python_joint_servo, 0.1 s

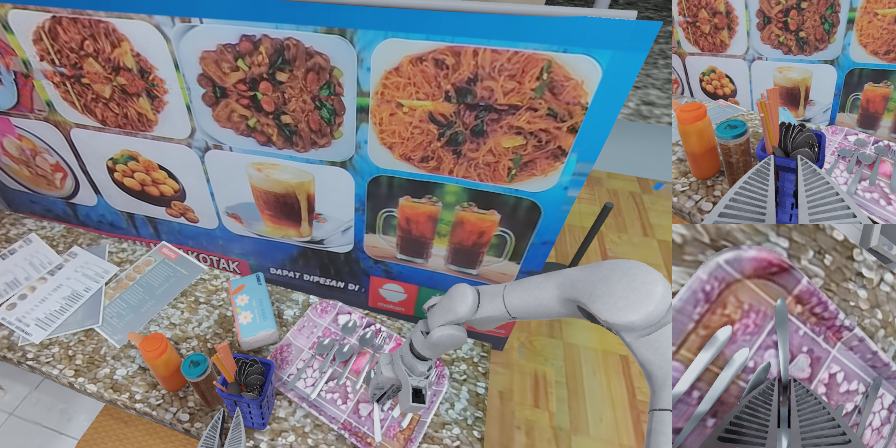R joints 58 -26 -145 -97 -11 23 17, 439 -27 24, -1 34 -94, -1 94 34, 10. L joints 139 48 -16 -157 -34 -5 40, 336 271 199, 93 3 -37, 4 -100 1, 21. Camera 20 46 1029, 71 1 -70, -1 -100 -3
right.servo_j([1.011, -0.454, -2.537, -1.693, -0.188, 0.396, 0.299])
right.gripper.move(0.010)
left.servo_j([2.419, 0.844, -0.285, -2.743, -0.588, -0.093, 0.695])
left.gripper.move(0.021)

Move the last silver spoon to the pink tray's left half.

right.servo_j([1.036, -0.465, -2.538, -1.710, -0.181, 0.405, 0.308])
right.gripper.move(0.000)
left.gripper.move(0.022)
